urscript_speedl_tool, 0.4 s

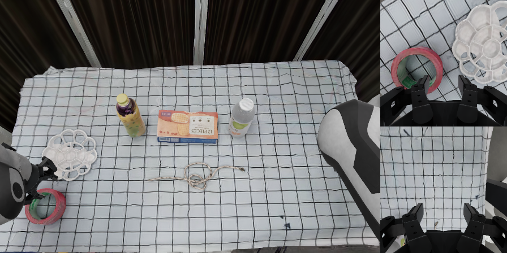R 341 627 203, 0 100 0, 0 0 -100, 63. L -417 784 160, 1 100 1, 50 -1 87, 47. Camera 877, -1 92 40, 100 1 0

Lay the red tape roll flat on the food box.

speedl(in_tool([0.000, 0.000, 0.000, 0.00, 0.00, 0.00]), a=5) # right
rq_move(66) # right
speedl(in_tool([0.000, -0.002, 0.002, 0.00, 0.00, 0.00]), a=5) # left
rq_move(116) # left
